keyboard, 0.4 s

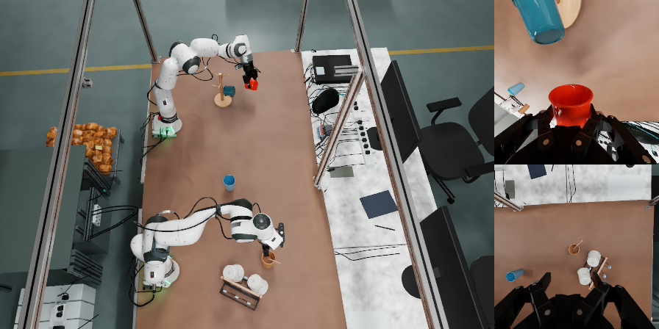R 92 1779 482, 11 99 2, 5 2 -100, 89. L 37 2065 1693, 23 81 -55, 59 33 74, 72. Camera 2271, 0 89 46, 100 0 0

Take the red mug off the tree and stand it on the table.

L> d27 f35 s4 i8 e4 j1 x40
